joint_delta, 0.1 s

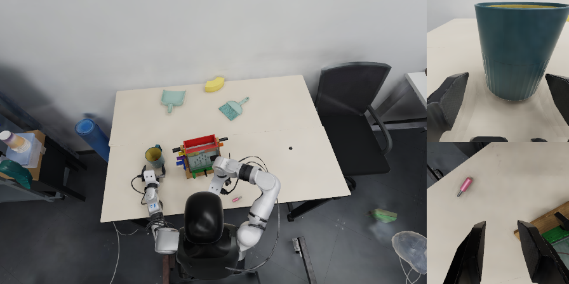R joints -123 -52 102 -9 25 0 76, 246 -65 130, -5 -5 -100, 45 89 -7, 33. L joints -20 16 23 14 -9 3 -17, 379 278 41, 99 6 -13, 6 -100 -2, 83. Camera -85 -32 1110, 48 0 -88, -3 -100 -2

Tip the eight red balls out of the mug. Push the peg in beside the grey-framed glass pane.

R495467511407547660440499 L496496493495502498501501
